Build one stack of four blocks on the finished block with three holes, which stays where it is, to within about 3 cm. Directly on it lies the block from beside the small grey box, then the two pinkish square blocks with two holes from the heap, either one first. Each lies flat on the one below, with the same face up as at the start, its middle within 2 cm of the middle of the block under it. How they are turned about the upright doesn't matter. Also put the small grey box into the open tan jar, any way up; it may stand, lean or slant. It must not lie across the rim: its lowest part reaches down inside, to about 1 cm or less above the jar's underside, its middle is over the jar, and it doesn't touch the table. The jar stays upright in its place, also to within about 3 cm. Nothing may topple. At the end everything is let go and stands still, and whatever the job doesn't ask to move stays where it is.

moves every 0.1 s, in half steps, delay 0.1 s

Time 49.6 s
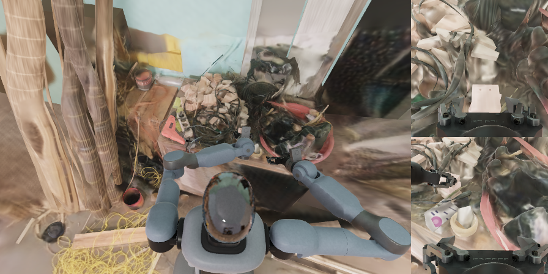C557 R598789410485572568598499522103e655714283 L558798454510565575599501486070e464750372

L498410450
L501426456
L503442468
L499468484e489468512
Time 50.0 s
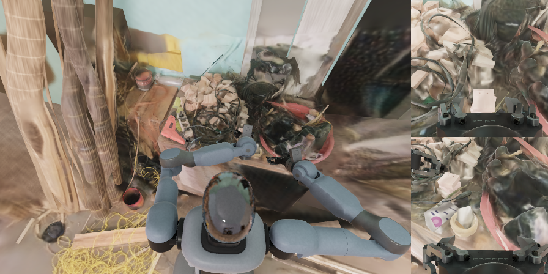C557 R598789410485572568598499522103e655714283 L557783446510565575599501486070e461747373

L500484497e491470511
L496492504
hold
L499496501
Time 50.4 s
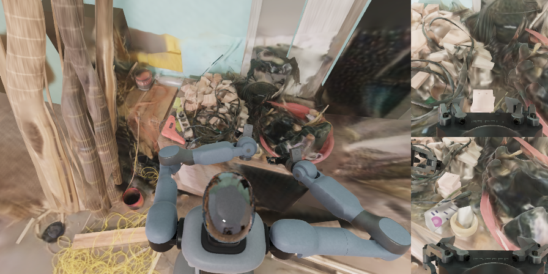C557 R598789410485572568598499522103e655714283 L557780444511565575599501485070e461743375

L499496501
hold
hold
hold
hold
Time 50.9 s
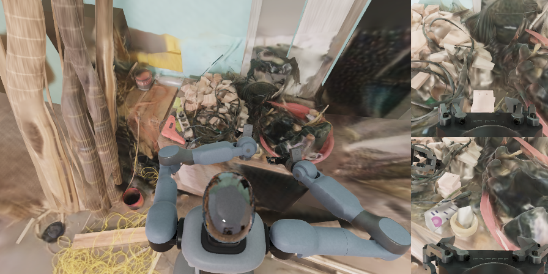C557 R598789410485572568598499522103e655714283 L557780444511565575599501485070e460743375

hold
hold
hold
hold
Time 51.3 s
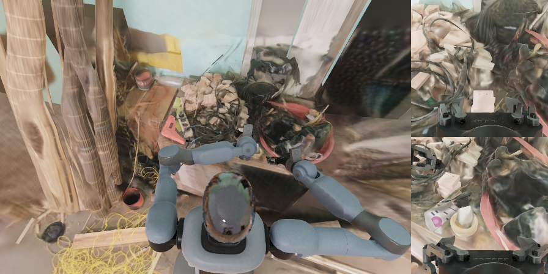C557 R598789410485572568598499522103e655714283 L557780444511565575599501485070e460743375

hold
hold
hold
hold
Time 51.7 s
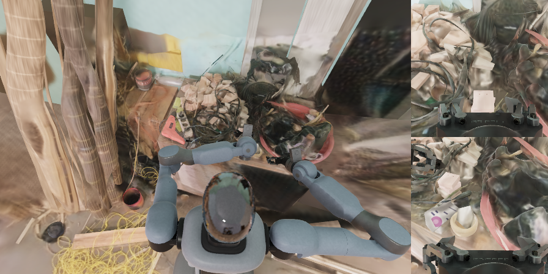C557 R598789410485572568598499522103e655714283 L557780444511565575599501485070e460743375

hold
hold
hold
hold
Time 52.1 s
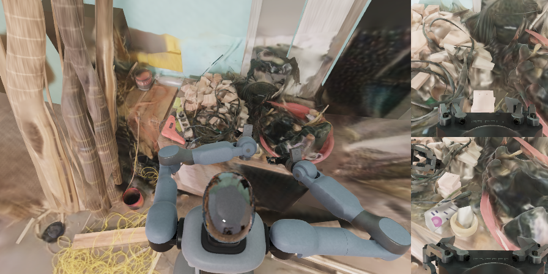C557 R598789410485572568598499522103e655714283 L557780444511565575599501485070e460743375

done
